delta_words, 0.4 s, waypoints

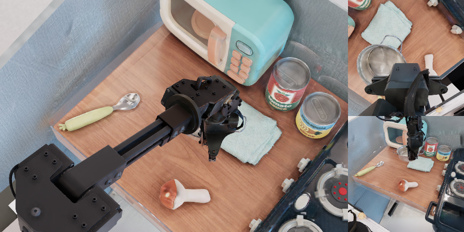R 54 759 325, 0 100 3, 4 3 -100, 9. Camera 864, 0 90 43, 100 0 0

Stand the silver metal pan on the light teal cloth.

R right 63 down 14 away 13 tipaway 2 cw 1 close 9
